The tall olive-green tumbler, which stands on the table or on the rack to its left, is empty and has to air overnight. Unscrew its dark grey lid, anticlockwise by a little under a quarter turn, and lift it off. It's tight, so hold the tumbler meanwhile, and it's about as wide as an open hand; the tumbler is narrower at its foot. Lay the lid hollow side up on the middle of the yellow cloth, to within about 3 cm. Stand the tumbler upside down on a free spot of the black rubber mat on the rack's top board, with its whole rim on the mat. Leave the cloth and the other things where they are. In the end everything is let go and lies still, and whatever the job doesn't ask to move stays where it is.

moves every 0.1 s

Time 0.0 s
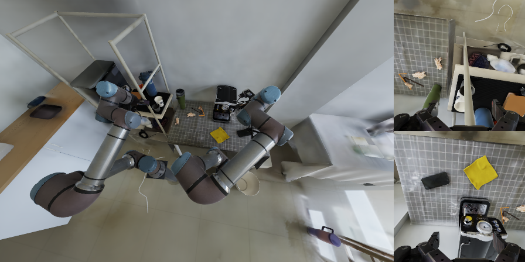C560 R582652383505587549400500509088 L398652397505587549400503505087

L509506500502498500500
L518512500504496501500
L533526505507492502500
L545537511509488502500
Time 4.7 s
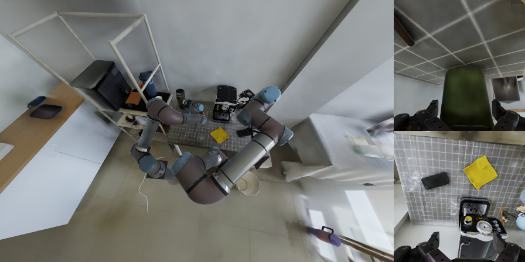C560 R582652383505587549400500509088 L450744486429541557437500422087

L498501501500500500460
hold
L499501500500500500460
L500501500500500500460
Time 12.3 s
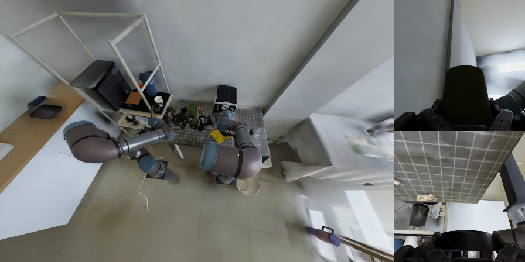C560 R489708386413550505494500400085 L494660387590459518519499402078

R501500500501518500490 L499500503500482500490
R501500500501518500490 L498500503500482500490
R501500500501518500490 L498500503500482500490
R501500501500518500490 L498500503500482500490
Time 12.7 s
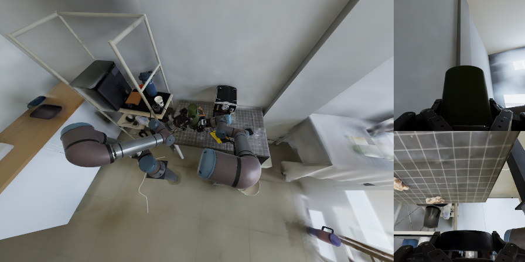C560 R489708386415550518479500402085 L494661388586459531533499406078

R501500501500518500490 L498500503500481500490
R501500501500519500490 L498500503500481500490
R501500500500519500490 L498500503500481500490
R501500500500519500490 L498500503500482500490
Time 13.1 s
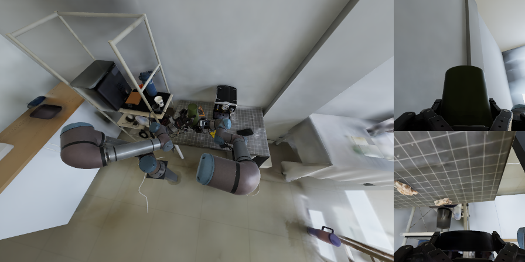C560 R489708386419550531464500407085 L493661389580459544548499412078

R500500500500518500490 L497500502500482500490
R500500500500517500490 L497500502500483500490
R500500500500517500490 L497500502500483500490
R500500500500514500490 L498500502500485500490
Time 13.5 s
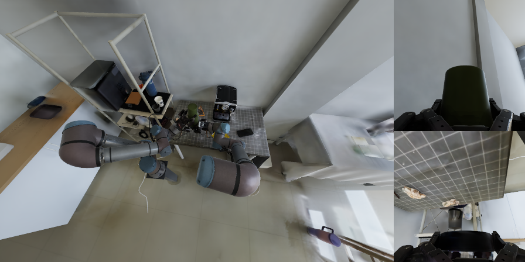C560 R489708386424550542451500413084 L493660389573459555560500420078

R500500500500512500490 L498500502500488500490
R501500500500508500490 L498495502500491500490
R500500500500505500490 L498490501500495500490
L499482501500497500490
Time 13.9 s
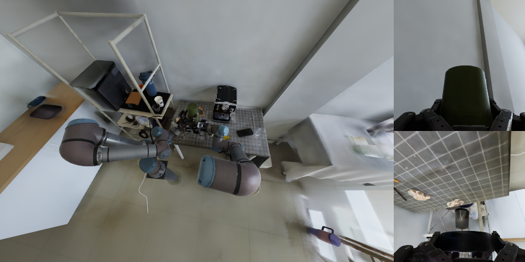C560 R489708386428550548444500417084 L493660389569460560566500425078

L499475501
L500472501
L500473500
R501502501 L500480500
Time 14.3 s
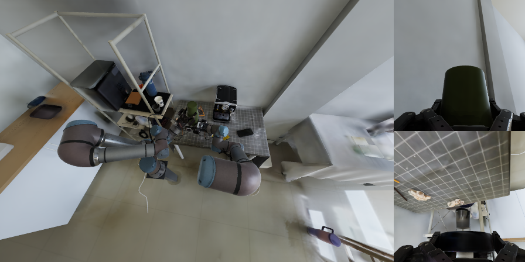C560 R489708386428550549444500417084 L492654389568460561567500426078

R501502501 L500486500
L500491500
L500494500
L500496500
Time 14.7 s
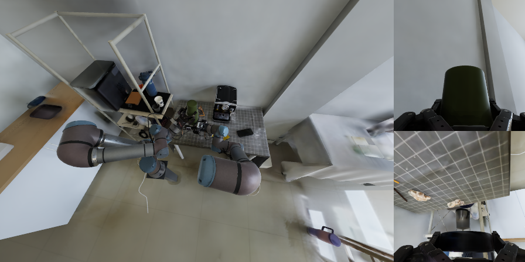C560 R489708386428550549444500417084 L492652389568460561567500426078

L500497500
hold
hold
hold
